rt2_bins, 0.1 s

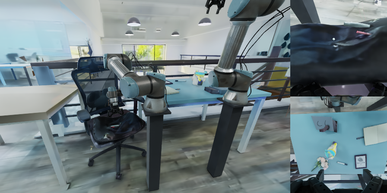R 350 -262 664, 29 -3 -96, 2 100 -3, 87. L 325 588 -241, -42 -8 -90, -19 98 0, 88. Camera -661 506 350, 92 -18 -34, -19 -98 0

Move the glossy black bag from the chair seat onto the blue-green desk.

0 128 128 128 128 128 128 0 131 129 132 128 128 128 0
